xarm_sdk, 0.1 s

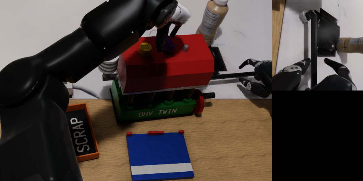R 617 -252 57, 61 44 -66, 69 12 72, 25, tips -1 92 171, -1 139 178, -14 100 120, -32 100 119, -50 103 119. L 534 26 247, 1 -7 -100, 81 -58 5, 48, tips -1 91 167, -6 152 175, 7 102 116, 26 106 115, 44 111 111. Camera 6 217 759, 60 -17 -78, -7 -98 16
right.set_servo_cartesian([617.3, -251.5, 57.0, 132.7, -13.2, 113.8])
right.set_gripper_position(215)
right.move_thumb(-0.5, 92.3, 171.2)
right.move_index(-1.4, 138.6, 178.3)
right.move_middle(-14.3, 100.0, 119.8)
right.move_ring(-32.0, 99.9, 119.4)
right.move_little(-50.4, 102.8, 118.7)
left.set_servo_cartesian([534.4, 25.9, 246.6, 177.0, 2.9, 54.4])
left.set_gripper_position(425)
left.move_thumb(-1.4, 90.6, 167.1)
left.move_index(-5.7, 151.6, 174.9)
left.move_middle(7.3, 102.2, 116.1)
left.move_ring(26.3, 106.3, 114.7)
left.move_little(44.2, 110.6, 111.2)

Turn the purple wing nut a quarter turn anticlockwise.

right.set_servo_cartesian([613.4, -254.5, 59.9, 133.3, -13.5, 113.6])
right.set_gripper_position(269)
right.move_thumb(-0.5, 92.8, 171.0)
right.move_index(-1.3, 138.0, 178.2)
left.set_servo_cartesian([538.9, 18.5, 247.4, 178.8, 1.1, 54.1])
left.set_gripper_position(402)
left.move_thumb(-1.4, 90.4, 167.1)
left.move_index(-5.7, 151.7, 174.9)
